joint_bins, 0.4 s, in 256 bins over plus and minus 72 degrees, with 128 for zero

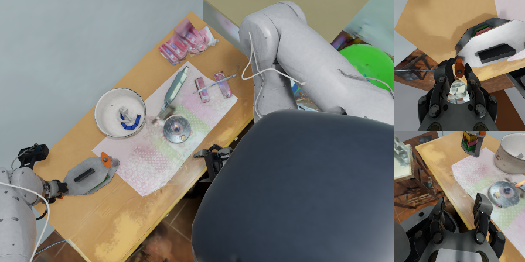R joints 1 -71 -75 -125 27 44 -69, 236 -38 162, 58 69 -44, 76 -64 0, 68. L joints -21 -70 56 -62 -31 -17 -51, 514 248 198, 0 -1 -100, -65 -76 1, 21. Camera 198 25 1087, 12 -16 -98, -80 -59 0

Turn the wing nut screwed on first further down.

128 128 128 128 128 128 128 144 130 130 123 128 197 79 162 0
